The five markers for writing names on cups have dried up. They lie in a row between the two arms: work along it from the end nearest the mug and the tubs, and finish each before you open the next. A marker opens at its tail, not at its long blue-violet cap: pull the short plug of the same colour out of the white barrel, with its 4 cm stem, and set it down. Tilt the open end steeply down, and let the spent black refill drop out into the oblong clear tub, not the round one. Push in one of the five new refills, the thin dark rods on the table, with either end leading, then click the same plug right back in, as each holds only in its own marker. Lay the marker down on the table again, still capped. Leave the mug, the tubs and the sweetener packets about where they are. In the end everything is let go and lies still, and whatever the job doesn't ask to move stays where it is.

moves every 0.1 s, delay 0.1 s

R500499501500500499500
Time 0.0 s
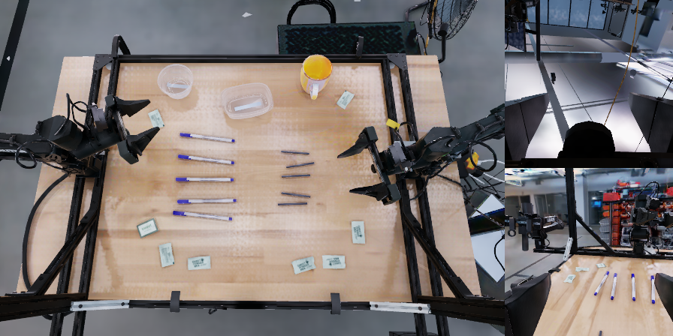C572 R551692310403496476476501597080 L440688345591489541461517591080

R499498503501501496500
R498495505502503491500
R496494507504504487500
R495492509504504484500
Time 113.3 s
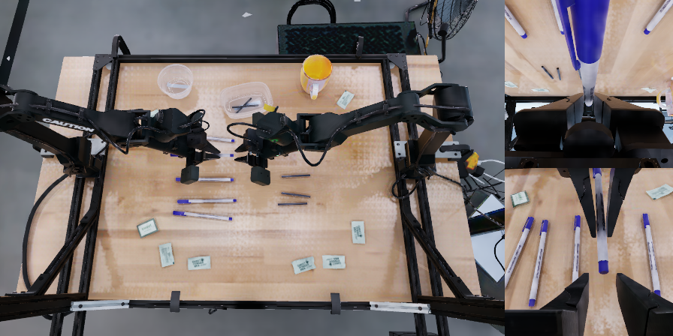C572 R488716329422562501502500600020 L477716330576565500500501600008

R503491500
R502493501
hold
hold
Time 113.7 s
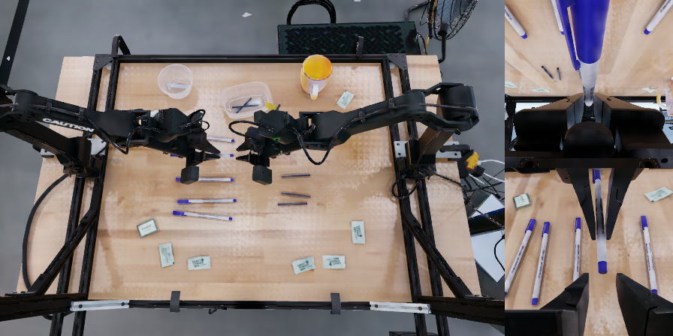C572 R488714329422562501502500600020 L477716330576565500500501600008

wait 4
L501505501500501501493
L503518504501502501493
L503532507501504500493
L500542510500506500493
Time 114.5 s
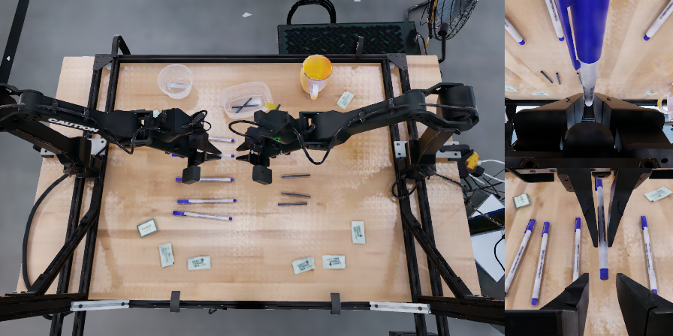C572 R488714329422562502502500600020 L477723331575566498502500600008

L497542509500507500493
L494535508500506500493
L495522504500504499493
L497510502
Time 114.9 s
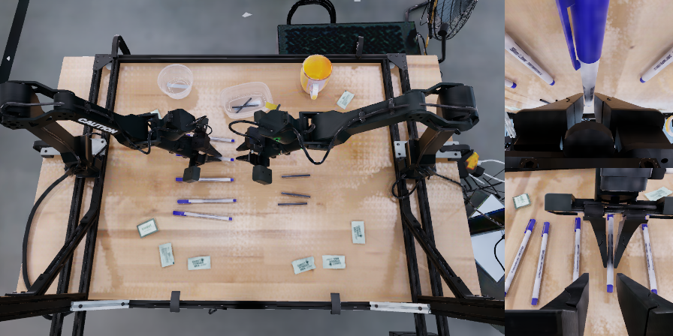C572 R488714329422562502502500600020 L475736334575565491510501599008

L499502500
hold
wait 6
L500505500
L501508500
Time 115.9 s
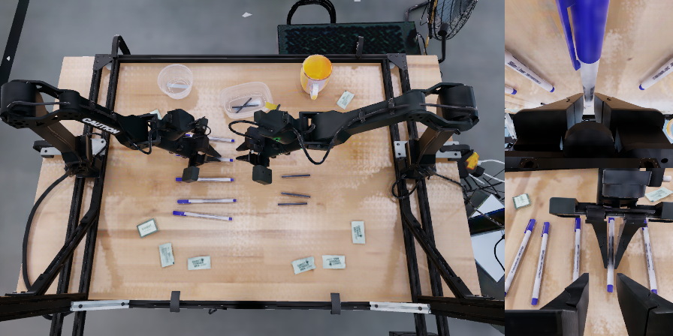C572 R488714329422562502502500600020 L475737334575565491510501599008

L500511500
L500510500
L499508500
L500506500
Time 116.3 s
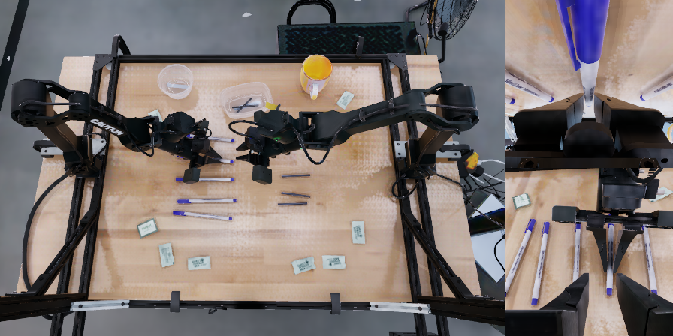C572 R488714329422562502502500600020 L475741334576565492510501599008

L500505500
L500503500
hold
hold
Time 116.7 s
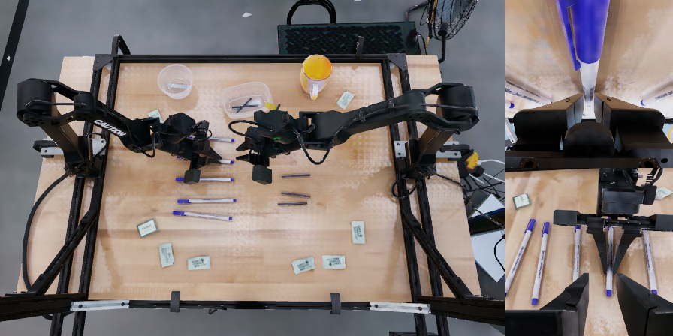C572 R488714329422562502502500600020 L475742334576565492510501599008

hold
L500501500500500501517
L500501500500500501517
L500500500500500500514
hold
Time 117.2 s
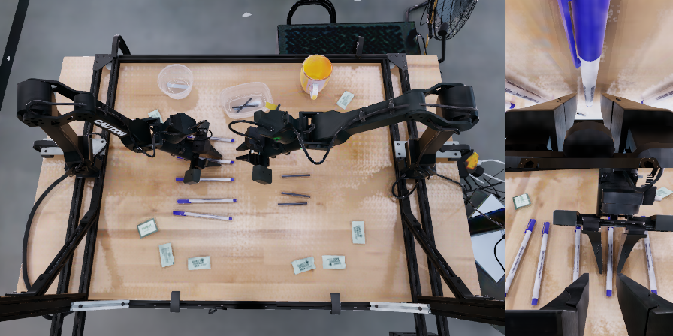C572 R488714329422562502502500600020 L475742334575565491511501599023

hold
hold
hold
L500494500
L500488500
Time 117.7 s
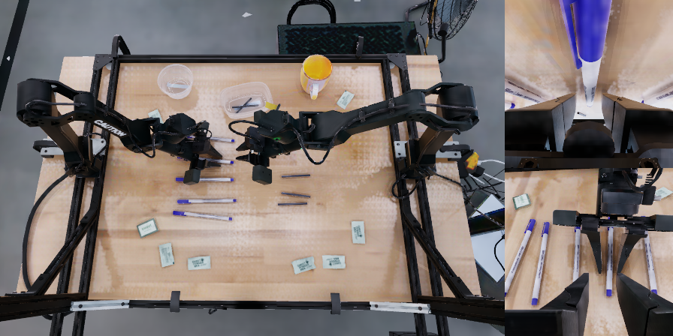C572 R488714329422562502502500600020 L475742334575565491511501599023

L500484500
L501484500
L501491500
L501496501
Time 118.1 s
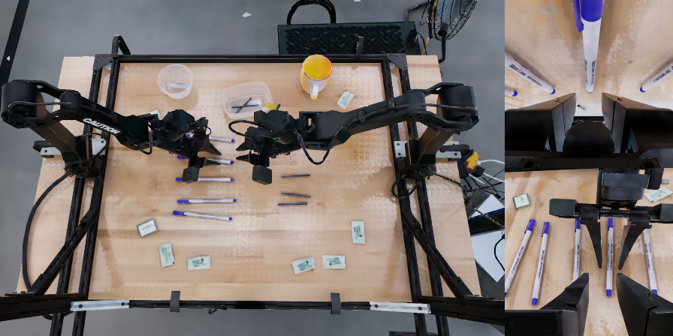C572 R488714329422562502502500600020 L475737334575566491511501599023

hold
hold
hold
L501498500
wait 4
R495514494
R488548482500499498500
R486574473500498497500
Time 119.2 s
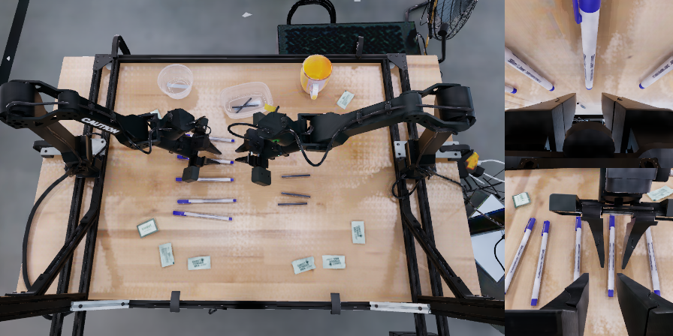C572 R486721326422562501501500600020 L475736334575565491510501599023

R491564476
R498531488
R499505498
hold
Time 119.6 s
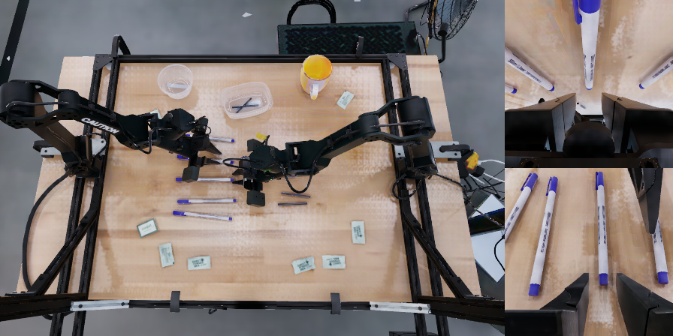C572 R485738320423564500499500600020 L475736334575565491510501599023

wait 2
L500500495500499500500
L499501485500497501500
L498502474500494501500
L495502470500492500500
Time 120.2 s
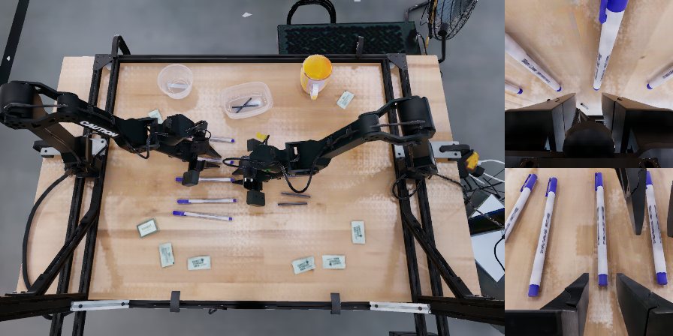C572 R485738320423564500500500600020 L475737330575566493508501600023

L494500472500492499500
L495500481499494499500
L498500492
hold
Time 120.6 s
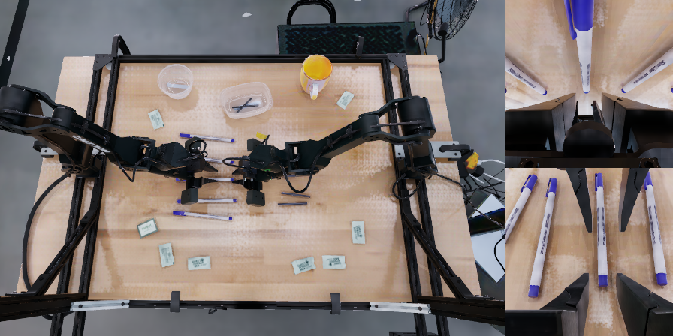C572 R485738320423564500500500600020 L473737321576565500499500600023

hold
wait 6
R500503501 L501502500
R498504501 L502504500
R498506500 L503505499
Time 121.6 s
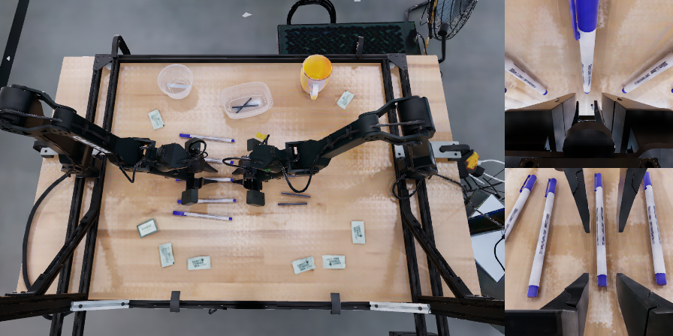C572 R484738320423564500500500600020 L473737321576565501499501600023

R498505500 L502505499
R499505500 L502504499
R499505501 L502504499
R499505500 L502504500
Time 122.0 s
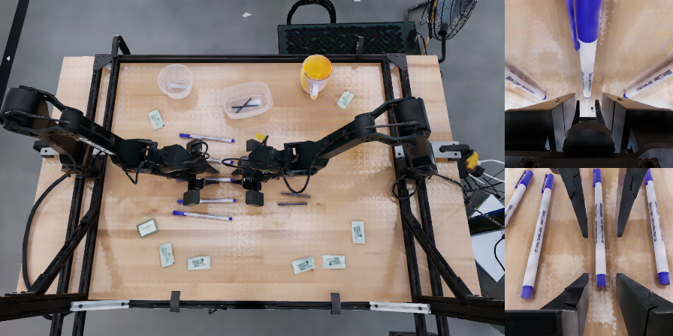C572 R484740321423564500500500600020 L474739321576565501499501600023

R499504499 L501502500
R499504499 L500503500
R500504499 L500504500
R500505500 L500506500
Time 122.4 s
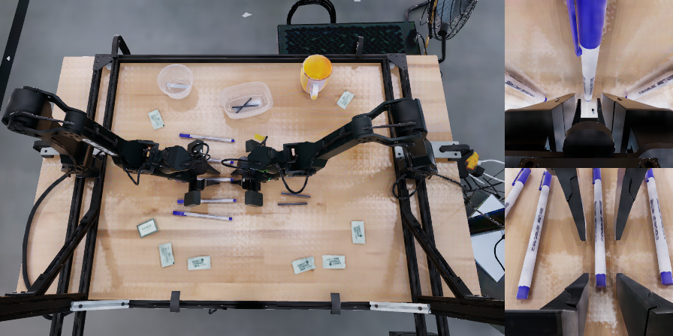C572 R483741321423564500500500600020 L475740321576565501499501600023

R500505499 L500505500
R501506499 L500505500
R501506499 L500505500
R500505500 L500504500
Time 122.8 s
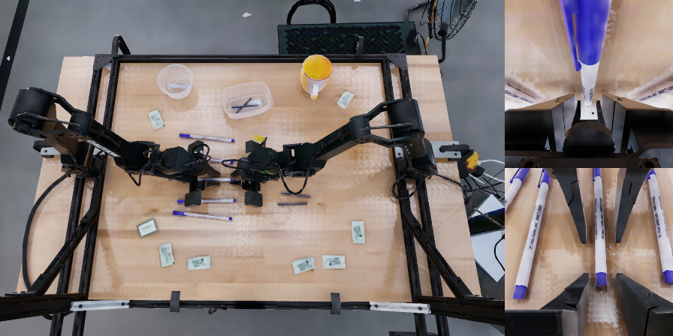C572 R483742321423563500500500600020 L475742321576565501499501600023

R501504499 L499504500
R501504500 L498503500
R502504500 L497503500
R502504499 L497503500
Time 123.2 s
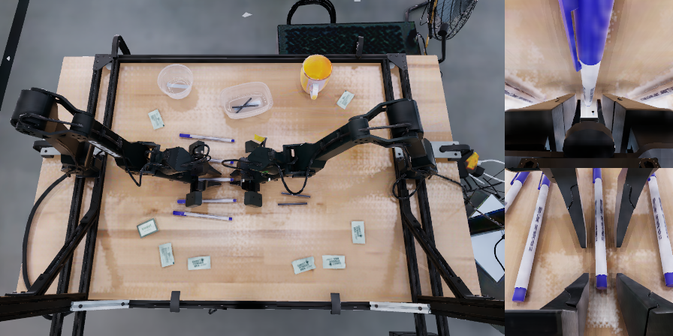C572 R483742321422563500500500600020 L475742321577564500499501600023

R502505499 L498503500
R502503500 L499502500
R501502499
R501503500 L499502500
R501502500
L498502500
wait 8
R501502500
hold
R501502501
hold
hold
R502501500
R503502500
R503502501
hold
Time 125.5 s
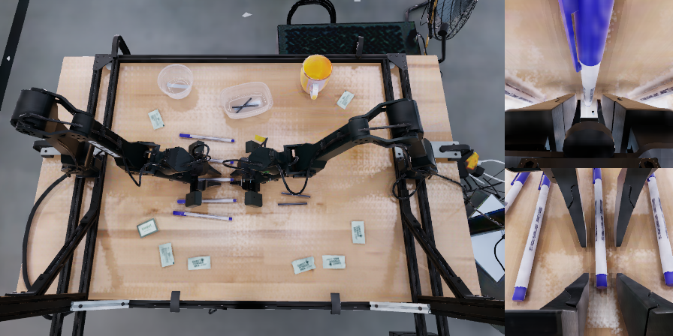C572 R483742321422562500500500600020 L475742321577564501499501600024

R501500500500500499480 L500501500500500501476
R501500500500500499480 L499501500500500501476
R500499499499500500490 L500500500500500500487
R500500500500500500494 L500500500500500500493
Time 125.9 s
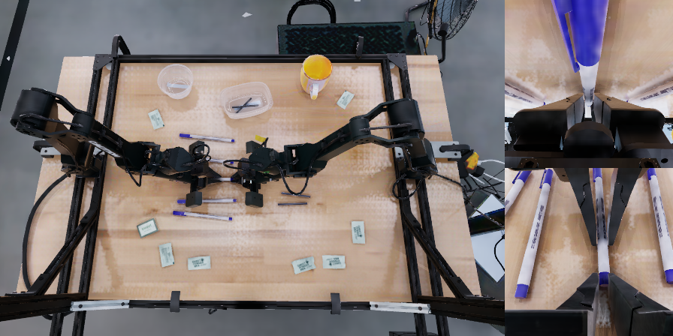C572 R483742320422563500500500600007 L475742321577564501499501600008

R500501501500500500494 L499501501500500500493
R500500500500500500494 L499501500500500500493
hold
hold
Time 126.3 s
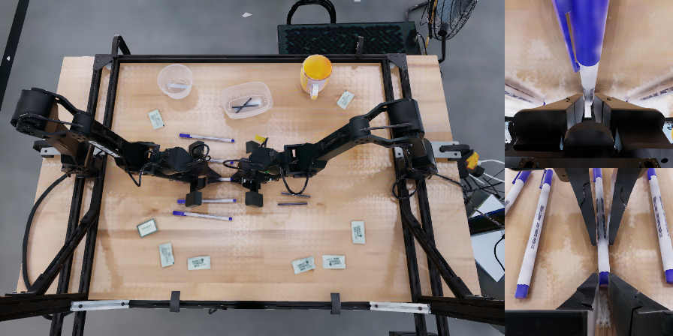C572 R483742320422563500500500600007 L475742321577564501499501600008

R506500500 L496500500
R512500500 L492499500
R514499500 L489499499
R512499499 L490499500
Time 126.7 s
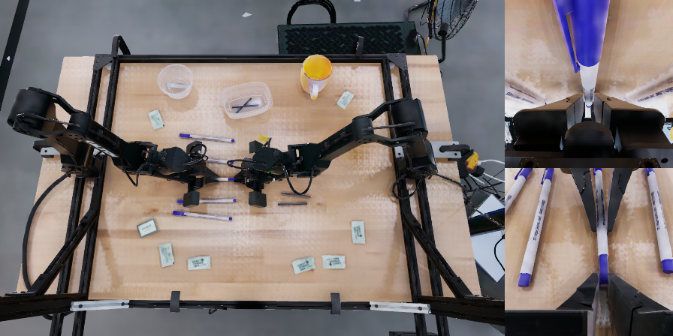C572 R487742320422563500500500600007 L473742321577564501499501600008

R511499499 L492498500
R509499500 L495498500
R505499500 L497499500
hold
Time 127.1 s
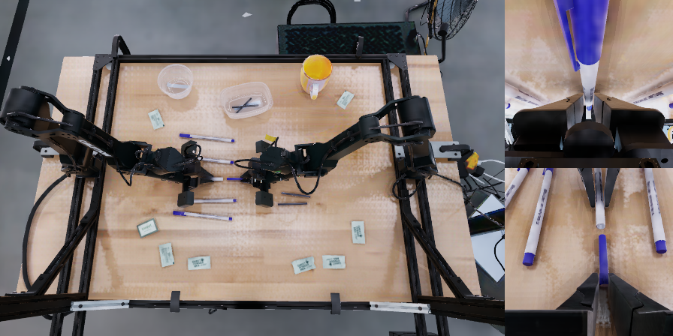C572 R491742321422563500500500600007 L470742321576565501499501600008

R500499499500500500515
R499500499500500500515
R500499500500500500512
R499498501
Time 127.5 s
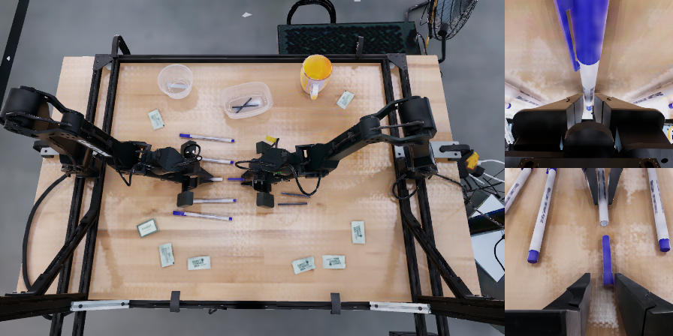C572 R491742320422563499499500600019 L470742321576565501499501600008

hold
hold
hold
R500495500 L501494500
R500491499 L501487500
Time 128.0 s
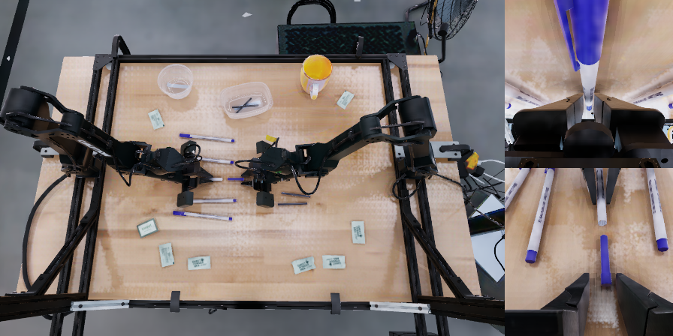C572 R491742320423564500499500600020 L469742321576565501499500600008

R499487500 L502483499
R498485500 L503481499
R497484500 L502482500
R497486500 L502484499
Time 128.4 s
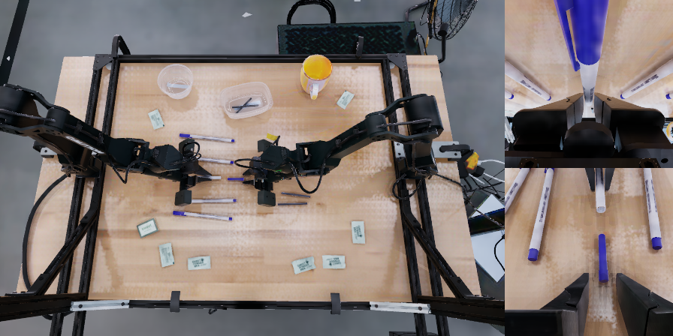C572 R492740321424565500500500600020 L469737321575566501499500600008

R497490499 L502490500
R498494499 L502494500
R497495499 L502496500
R497495500 L503496499
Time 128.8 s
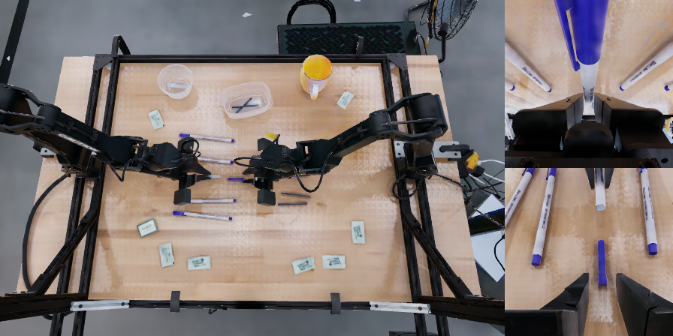C572 R492738321424566500500500600020 L469735321575566501499500600008

R497494499 L503496499
R497495499 L502496500
R498496499 L502497499
R499497500
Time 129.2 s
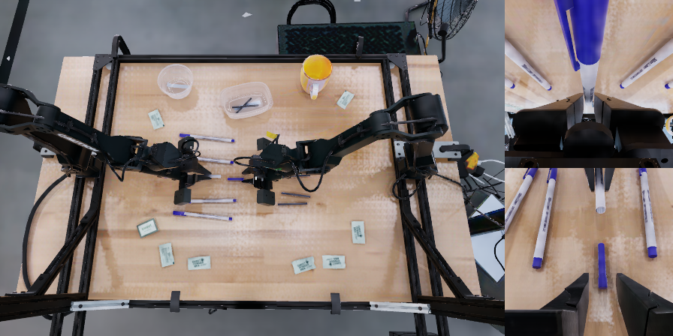C572 R491737321424565500500500600020 L469734321576565501499500600008

hold
hold
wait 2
L504498506500499500493
L513495523501494502493
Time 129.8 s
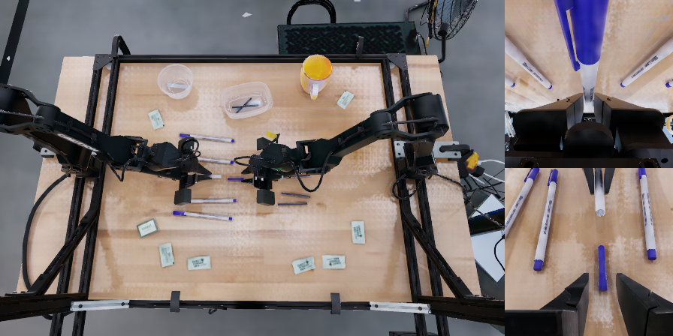C572 R491737321424564500500500600020 L470734321576565501498501600008

L522490546501488503493
L525485566500483504493
L522483581500480505493
L514482587499480505493
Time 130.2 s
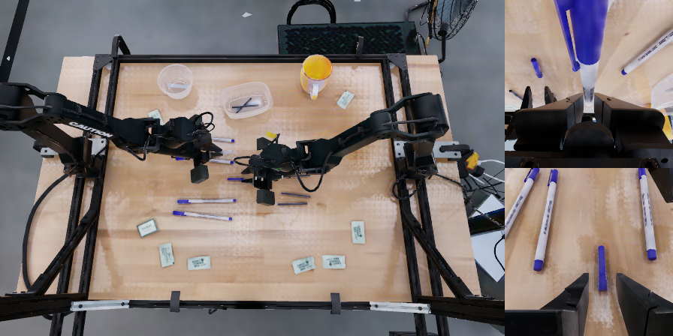C572 R491737321424564500500500600020 L478730341571568514480500598008

L505483584498482504493
L498486569498486503493
L496491543499491502493
L498497516500497501493
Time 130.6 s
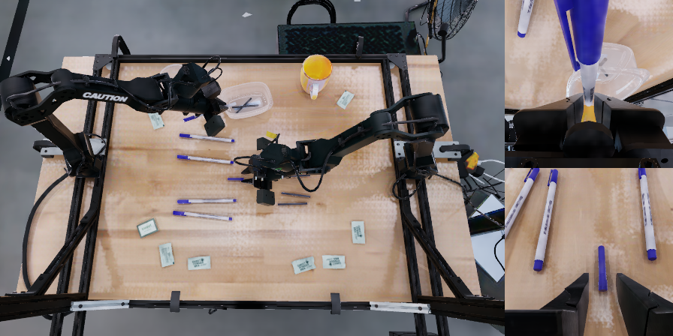C572 R491737321424564500500500600020 L479723373562572529457501590008

L499500503
hold
hold
hold
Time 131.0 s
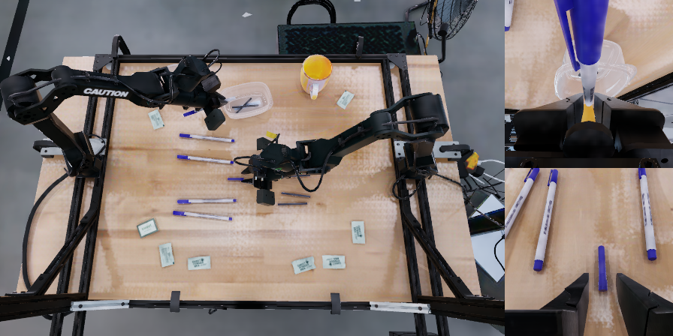C572 R491737321424564500500500600020 L479723374562573530457500590008

hold
L500501500501500502493
L502502501505502506493
L504502504510505512493
L505502505515508518493
L505501506519511523493
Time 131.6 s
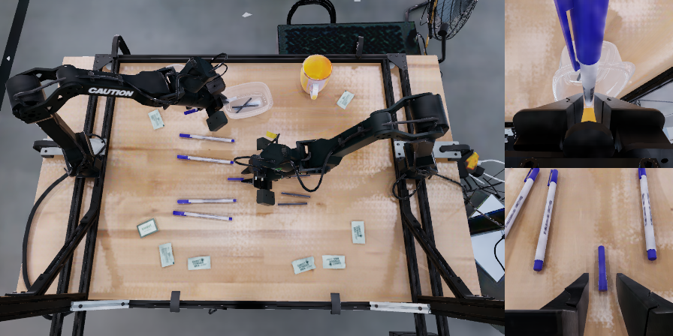C572 R491737321424564500500500600020 L480724375553578534464484592008

L504499505521513527493
L503496505523516531493
L502492504524518533493
L502488502523520535493
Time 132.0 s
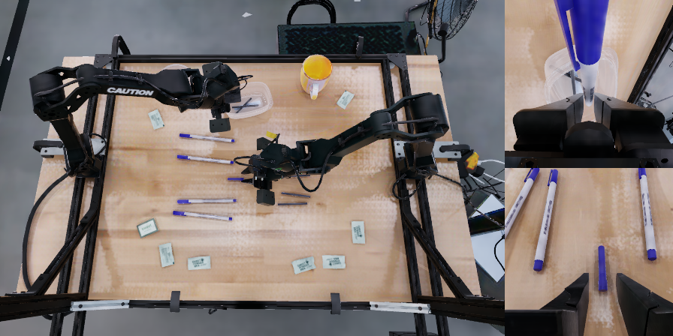C572 R491737321424564500500500600020 L481723376529582549500449586008

L502485500522520535493
L503483500520519533493
L502482499518518530493
L502483498515515526493
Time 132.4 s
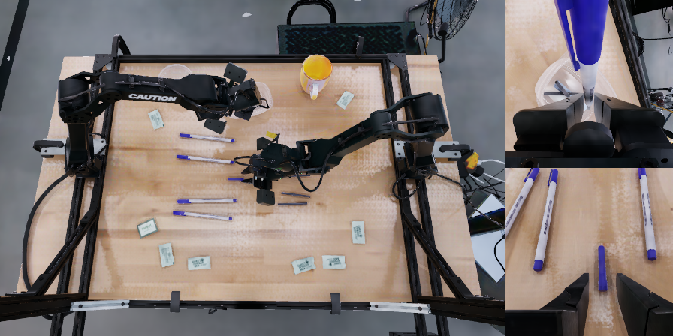C572 R491737321424564500500500600020 L483717376508576565549440564008

L502486498511511520493
L501491499507507512493
L500496500503503504493
hold
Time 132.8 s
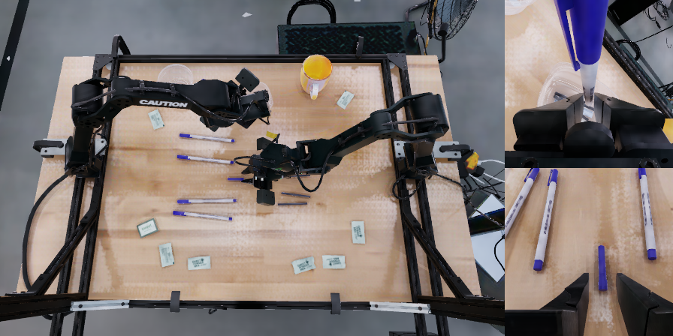C572 R491737321424564500500500600020 L483713376502570571566446551008

hold
hold
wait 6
L500500498499499498493
L500501491495498493493
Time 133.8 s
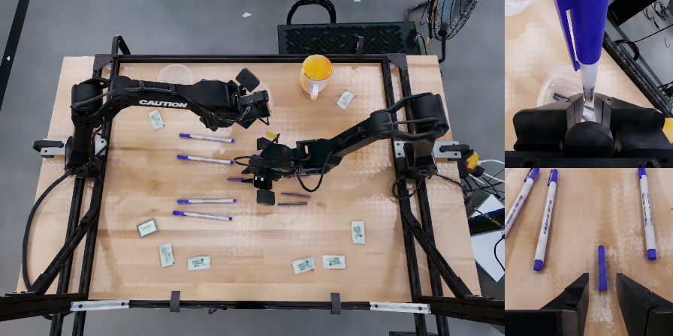C572 R491737321424564500500500600020 L483713376502570572566445551008

L500501483491496484493
L501501475486495477493
L501501468482494472493
L500498461478493468493
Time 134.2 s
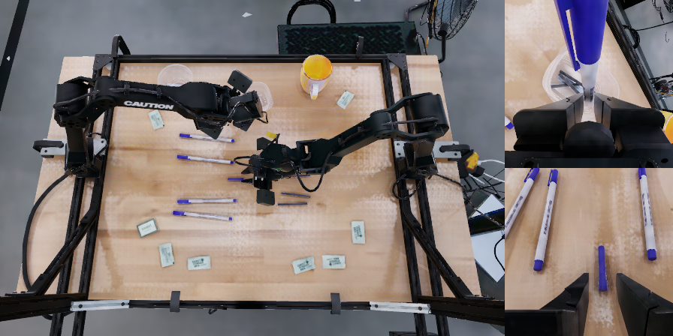C572 R491737321424564500500500600020 L484713367519578560544439565008

L499497456474493467493
L497495452470494468493
L494493450469495470493
L491491452469496473493
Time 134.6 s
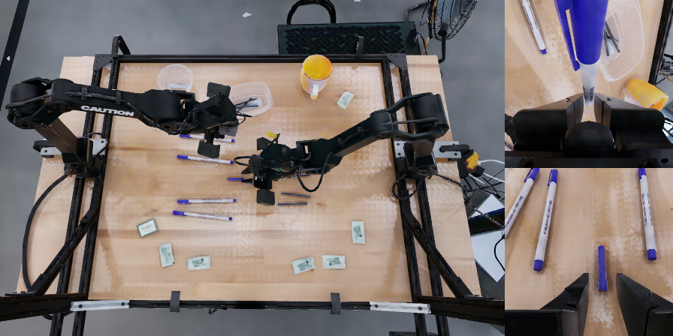C572 R491737321424564500500500600020 L483711348550579534510456589008

L489492454469498476493
L487493459472500481493
L487493466476502485493
L489493474482502490493
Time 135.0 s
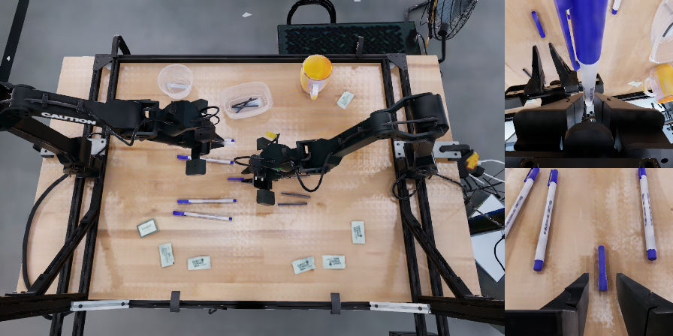C572 R491737321424564500500500600020 L478707332572569507499491600008

L493497485489501494493
L497499494496500498493
hold
hold
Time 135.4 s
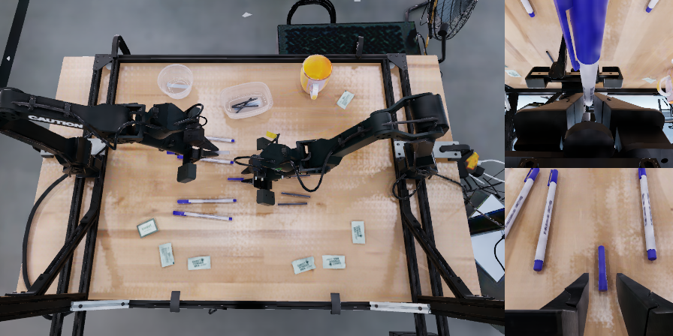C572 R491737321424564500500500600020 L477706328575566500500501600008

hold
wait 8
R503500501
R513497501
R526495502
